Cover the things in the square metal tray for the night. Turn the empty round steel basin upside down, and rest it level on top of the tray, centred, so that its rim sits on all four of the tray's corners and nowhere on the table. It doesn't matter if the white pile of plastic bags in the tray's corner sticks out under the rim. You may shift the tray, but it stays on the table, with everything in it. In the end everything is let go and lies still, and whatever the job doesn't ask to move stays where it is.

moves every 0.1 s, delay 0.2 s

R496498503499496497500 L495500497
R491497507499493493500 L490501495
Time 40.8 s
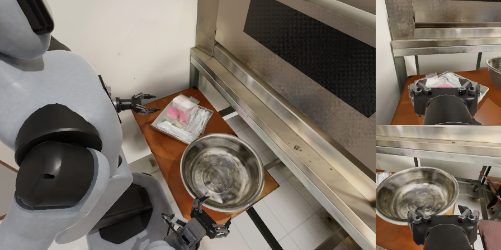C554 R526670289558558557570499429090e395627223 L463668407591525533534501406090e317614351

R485496510499490490489 L484504491499500502500e486475518
R480497512499488488489e489473491 L480505489e484470523
R479497511498487487485e490471490 L480506485498501503500
R477499510497487488491 L479509487498500505500
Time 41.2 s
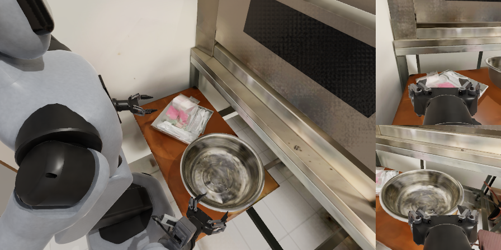C554 R521667293558550564578487440081e392622222 L458668404591525533534501406090e314608353

R477498511498487487487 L481509488498500505500e492475509
R477498511498488487491 L481510489498500505500e493476513
R477499510498489487487e494481496 L482512488498501506500
R477498510499489486491e497481494 L482512489497500507500
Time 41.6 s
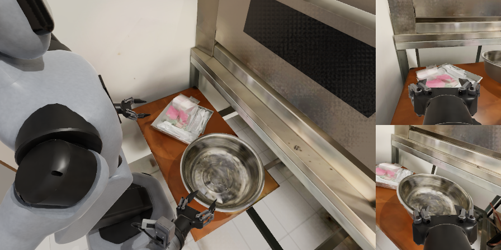C554 R512666298554542573584468456067e388614221 L450672400589532533534501406090e311598356

R476501510498488486487 L483513489497500507500
R478501510498489485490 L483513490497500507500
R479500510499491485486 L483515490497500508500e497485508
R480501509499491485490e497494500 L484515491497500509500e498487509
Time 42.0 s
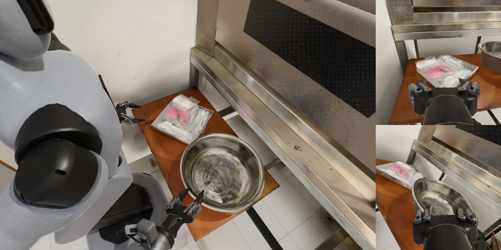C554 R503665302549532581581448472052e386609221 L443678396585542531534501406090e309591358

R481501510499492484492e500495498 L485516490497500509500
R479504510499491484500 L486515491497500508500
R481505510499492484500 L486516491496500508500
R485505509499494483500e528478464 L486517491496500509500
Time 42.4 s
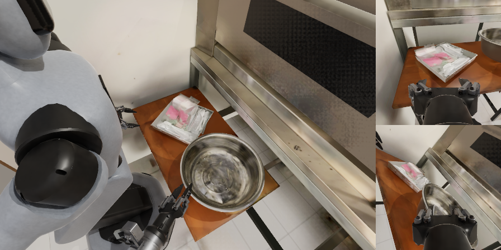C554 R494665306544523587569429483041e386607220 L437685393579553529534502406090e309586359

R480508511498493484500e526483469 L487517491496500509500
R481511510497494484500 L488516492497500509500
R487511509497495483500 L490513493497500508500
R490509509499496483500e503514503 L493510494498500506500
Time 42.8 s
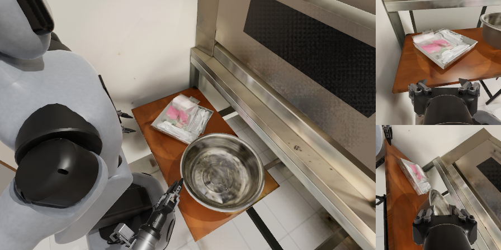C554 R488668310541514590548413492040e391606215 L431692389571565526533502406090e309585359

R491510509499497483500e507512499 L498505497499500503500
R493513508497498484500
R496508505498499490500
R499507504499500492500e517501487
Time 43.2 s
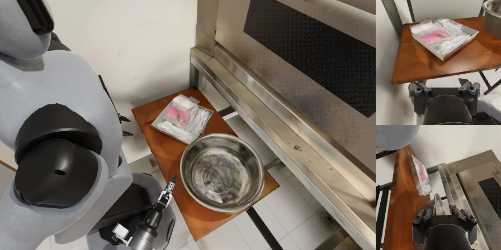C554 R484672314539507592524403497040e392610215 L429695388567570525533502406090e309586360

R499508505498500490500e524499481 Le499500505
R496509506498499491500 Le499499505
R497506504499499493500
R500504502499500496500e512501492
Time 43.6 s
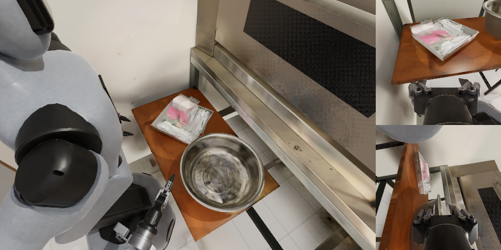C554 R484675316539504592512401499040e397612212 L429695388567570525533502406090e308586360

R500504501499500496500e512500492
R498505503499500495500
R499507503499500494500
R501505502499500495500
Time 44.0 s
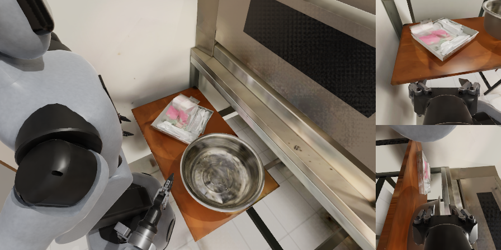C554 R483676317539502592504400501040e400613211 L429695388567570525533502406090e308586361

R501503501
hold
hold
hold
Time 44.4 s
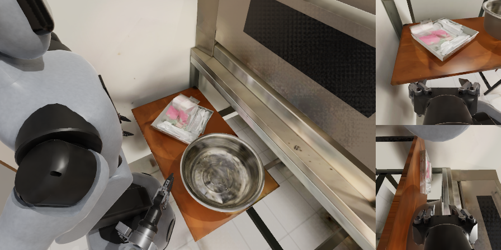C554 R483678318539501592500400501040e400615212 L429695388567570525533502406090e308586361

hold
R508500506500501499493
R516500513500501499493
R512499510501500500495
R510497509501500500492
R509500510500499501492
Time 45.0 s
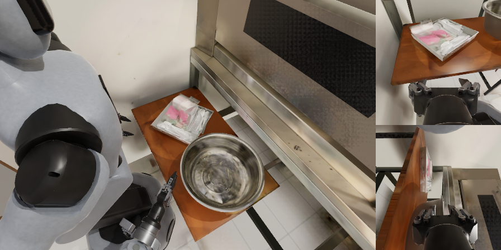C554 R488678321540501592499400501034e401619213 L429695388567570525533502406090e308586361

R510498511501499500495
R505498507
R504500505500500501495
R504501505500500501495e507503497
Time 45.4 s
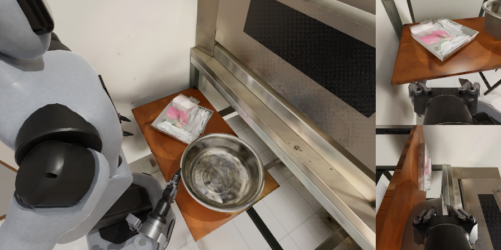C554 R491677324540500592498400501027e403622213 L429695388567570525533502406090e308586361

R504498506e509504497
R504499505
R504500503
R504500503
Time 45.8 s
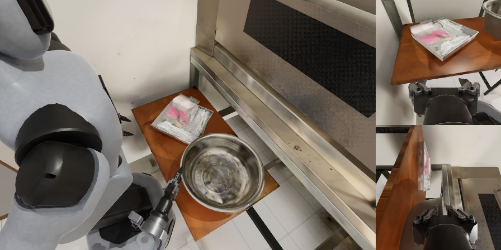C554 R493678326540501592499400501023e405624213 L429695388567570525533502406090e308586361

R504500504
R504500504
R502500502500499501477
R501500500500500501477
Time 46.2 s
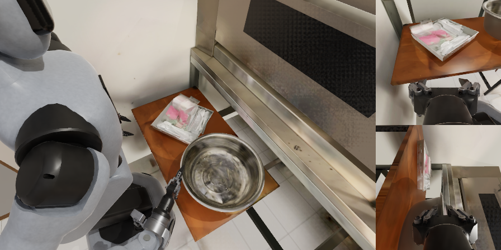C554 R494678327540501592499400501023e406625214 L429695388567570525533502406090e308586361

R500500500500500500487
R500500500500500500495
R500500500500499500495
R500500500500499500495
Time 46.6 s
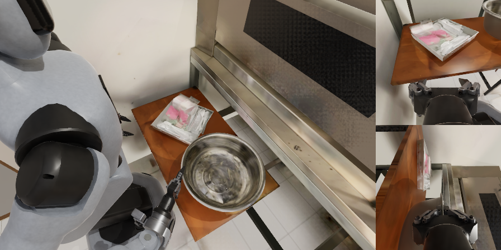C554 R495678327540501592499400501006e406625214 L429695388567570525533502406090e308586361

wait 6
R498494504501499501495
R497488507501498502495
R495478513502495504495
R495470516503494505495
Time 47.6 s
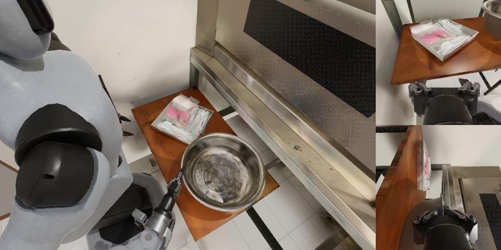C554 R494677328538502592501400501006e408625212 L429695388567570525533502406090e308586361

R494460522503492507495e525489481
R493453526504490509495e535487476
R491447531504489510495
R492445532503488512495
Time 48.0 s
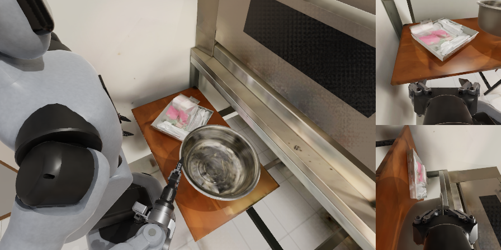C554 R492665335528503596514401499006e416622207 L429695388567570525533502406090e308586361

R495443531503489513495e553492482
R496444531502489513495e563491484
R498450529500490514495
R500451527500491514495
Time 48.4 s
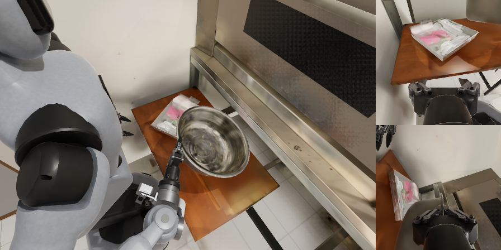C554 R490646347512506599536407502006e435619201 L429695388567570525533502406090e308586361

R502455524499493515495
R502459522498494515495
R502464519497495515495
R503466518497496516495
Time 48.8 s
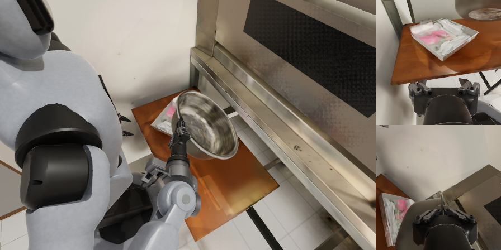C554 R491629357499510599558419509006e458617200 L429695388567570525533502406090e308586361

R502470515497497516495
R501473513496497516495
R501477511495498516495
R502479509496500516495
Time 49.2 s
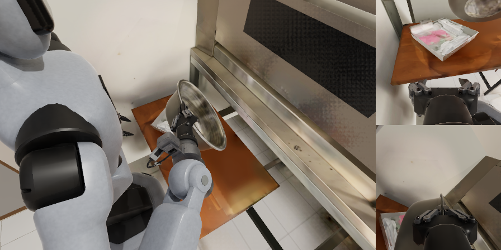C554 R492618363491515598576438516006e474616204 L429695388567570525533502406090e308586361

R502482508496501517495e516514514
R500484507496501518495
R500486507496501518495
R500488506496501517495
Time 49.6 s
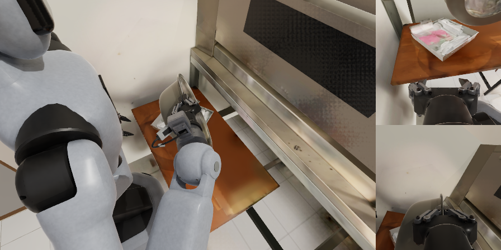C554 R493611366487519597590461520006e482619209 L429695388567570525533502406090e308586361

R500490506496502517495
R499492506496502518495
R498495506497502518495
R499497506497503518495e509495503
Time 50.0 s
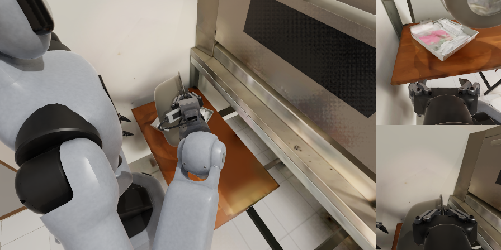C554 R493608368484522596597487519006e487623214 L429695388567570525533502406090e308586361

R499500505497503519495e509489499
R499504504497502518495
R499506505498502518495
R498505506498502519495e504499502
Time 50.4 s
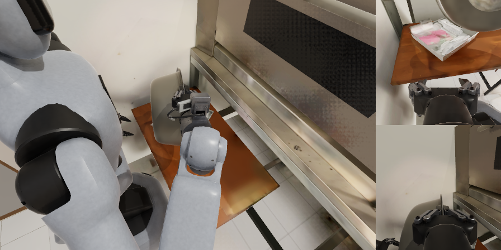C554 R493608370483522596598514515006e489623216 L429695388567570525533502406090e308586361

R498509506498502520495e504492498
R501511505499502519495
R504515505499502519495
R506518506500501520495e501500500
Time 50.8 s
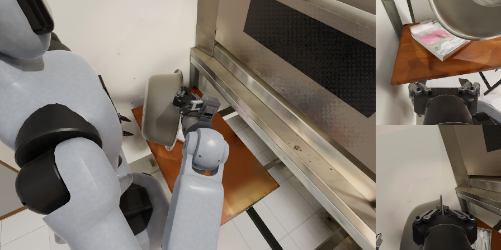C554 R494611373481519596591540510006e490624217 L429695388567570525533502406090e308586361

R511525506501501519495e502496499
R516529505501502518495
R512520503500501512495
R512517503502501511495
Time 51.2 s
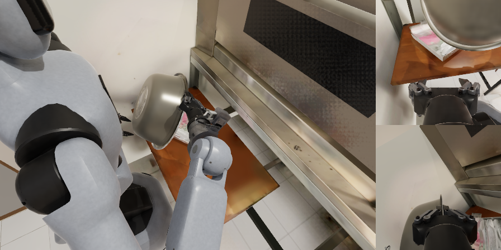C554 R499621375479514597578562508006e490625217 L429695388567570525533502406090e308586361

R516520503503501514495e502502503
R518524503503502514495e504500503
R521524502503503513495
R522524503504503514495
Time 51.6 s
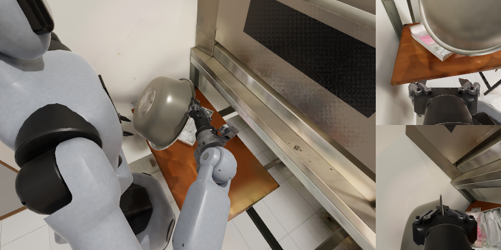C554 R505630376479508597567574508006e489628219 L429695388567570525533502406090e308586361

R520520503503503513494
R519521503503503513494
R519522504504503515494e501511510
R516521504503503513494e503507509
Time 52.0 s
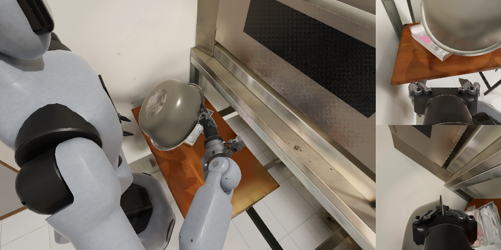C554 R514639376483501599554584508007e489632222 L429695388567570525533502406090e308586361

R516521506502503512494
R516522508503503514494
R512521507502503513494
R509523508501503513494
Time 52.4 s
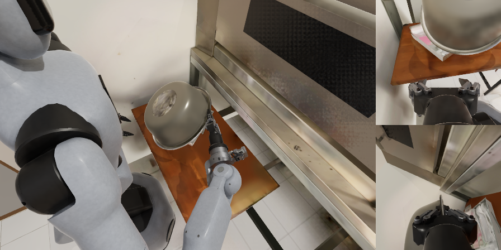C554 R522650378489497599537592507007e489636226 L429695388567570525533502406090e308586361

R507527511501502514494
R505527511501502514493e502511515
R504527511500502513494e503509514
R504527514500503513493
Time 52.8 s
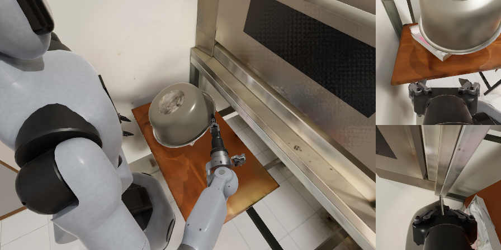C554 R526662382494495600520598506008e487642232 L429695388567570525533502406090e308586361

R503527515500503513493
R500526514500502512493
R499524512499501511493
R497521511499501510493e502506512
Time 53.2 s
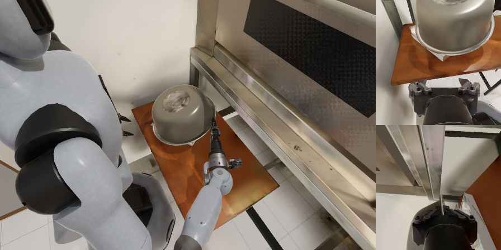C554 R529674387500497600504600503008e487647238 L429695388567570525533502406090e308586361

R497509507500500506493e506500506
R498505506501500504493
R500506507501501504493
R499507507501501505493
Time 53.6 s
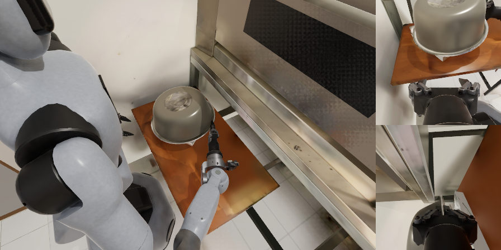C554 R529681389502499600495600501008e487649241 L429695388567570525533502406090e308586361

R498505506501500504493
R498503505501500504493e506498504
R497502505501500503493e508497503
R499500504501500502493
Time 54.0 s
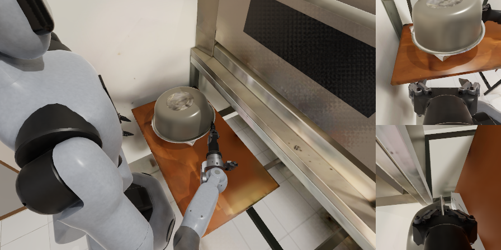C554 R529686391503500600489599500008e487650243 L429695388567570525533502406090e308586361

R499501503501500503493
R499502504
R497501505501500502493
R497498503
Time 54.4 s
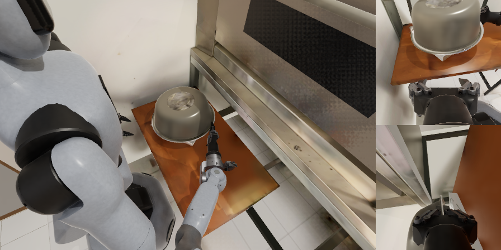C554 R529687392504500600487599500008e489649244 L429695388567570525533502406090e308586361

R497497502e505497500
R497497502e505497500
R498496502
R499496501
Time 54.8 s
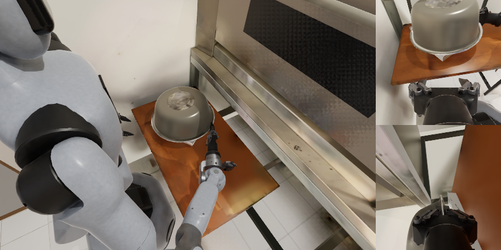C554 R529688392504500600486599500008e489649245 L429695388567570525533502406090e308586361

R499496501
R499496501
R499496501
R499496501
R499497501
R500498501
R500498501
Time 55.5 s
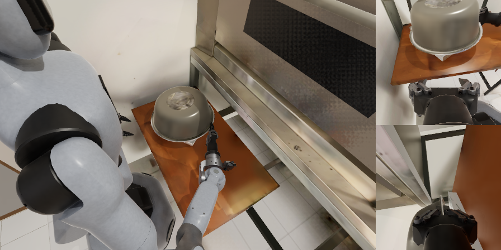C554 R529687392504500600486599501008e490649245 L429695388567570525533502406090e308586361

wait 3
R501502502499500502493
R502506503498500503493
R501508502498499502493
R501508501
R500509501497499499514
R499510500495500497505e507494499
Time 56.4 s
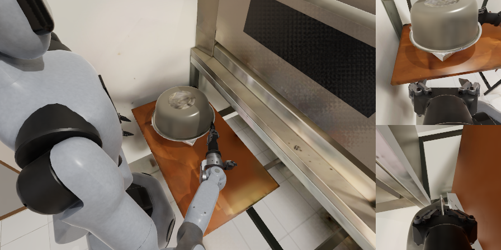C554 R530689393504501600483599499008e491649246 L429695388567570525533502406090e308586361

R499511499495500495519e508493498
R498510499495499494513
R499511499495499494527
R500510498495499494520
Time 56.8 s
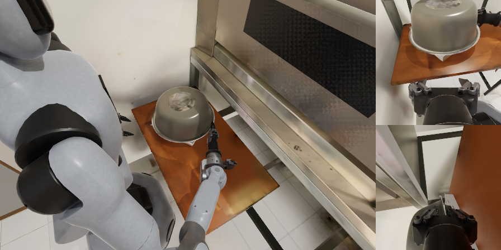C554 R530691394504506600488599495025e493648246 L429695388567570525533502406090e308586361

R500508498496500496513
R500506498497500499500
R499507497
R500507497
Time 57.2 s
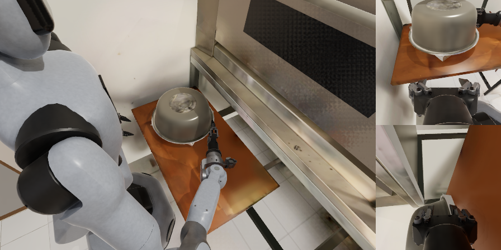C554 R529692394504509600493599492045e494647246 L429695388567570525533502406090e308586361

R499507498
R499507498
R499507498
R499507498
R500505498
R500504498
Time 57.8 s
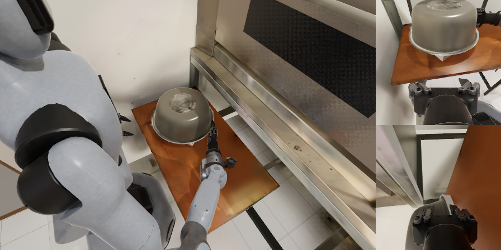C554 R529692394503510599493599491045e494647246 L429695388567570525533502406090e308586361

R500503498
R500503498
R500503498
R500502499
hold
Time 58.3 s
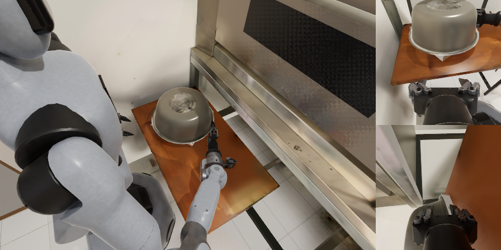C554 R530693394504510599493599490045e494647245 L429695388567570525533502406090e308586361

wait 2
R502501495
R506501491
R513500484
R518499479
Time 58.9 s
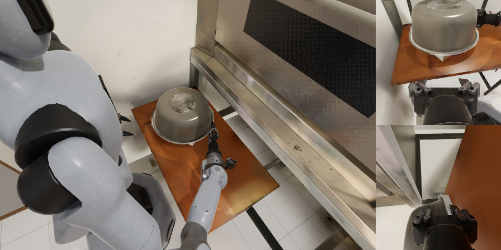C554 R530694392503511599493599489045e494646244 L429695388567570525533502406090e308586361

R522496475
R522493476
R515493485
R510482491
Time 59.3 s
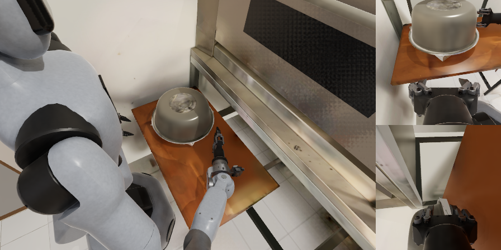C554 R537693382503511599493599489045e495642240 L429695388567570525533502406090e308586361

R507470493
R506466495
R502471499
R499483501
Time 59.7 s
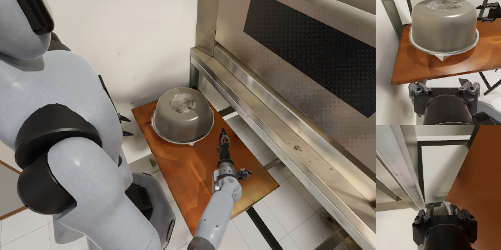C554 R541685378504511599493599489045e496638235 L429695388567570525533502406090e308586361

R500491502e504495499
R500497502e504496500
R502497501
R502497501
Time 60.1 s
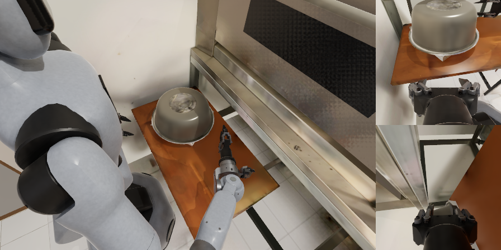C554 R540681378503511599493599489045e497636234 L429695388567570525533502406090e308586361

R503497501
R502497501
R502497501
R502497501
R502497501
R502497501
R502498501
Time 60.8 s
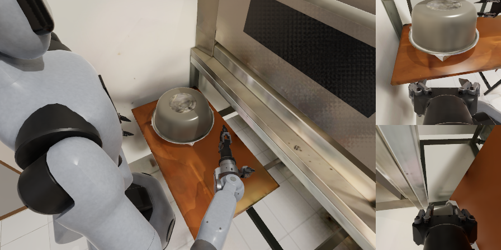C554 R540681378503511599493599489045e497635234 L429695388567570525533502406090e308586361

hold
hold
hold
hold
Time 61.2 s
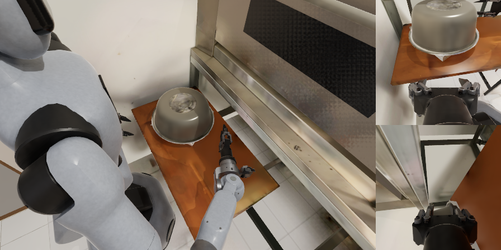C554 R541681379503511599493599490045e498635234 L429695388567570525533502406090e308586361

hold
hold
hold
hold
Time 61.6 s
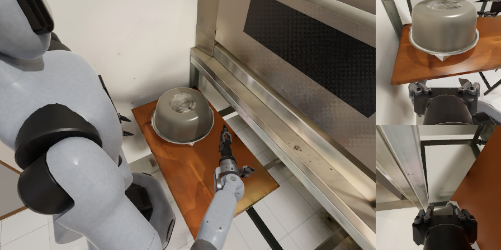C554 R541681379503511599493599490045e498635234 L429695388567570525533502406090e308586361

hold
hold
hold
hold
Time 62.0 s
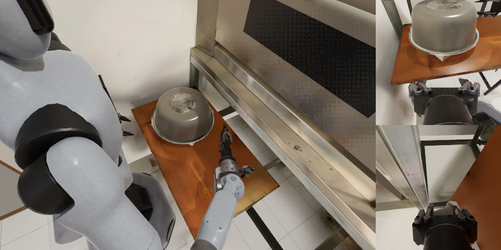C554 R541681379503511599493599490045e498635234 L429695388567570525533502406090e308586361

hold
hold
